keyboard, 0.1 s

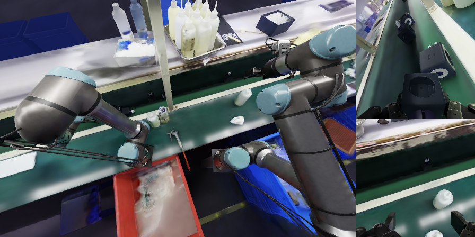R 381 449 429, 1 87 49, 100 -1 -2, 87. L -541 813 449, 59 59 55, 17 58 -80, 58. Camera 873, -2 91 41, 100 2 0

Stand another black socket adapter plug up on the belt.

L> d1 r1 w2 i1 e1 j4 x40
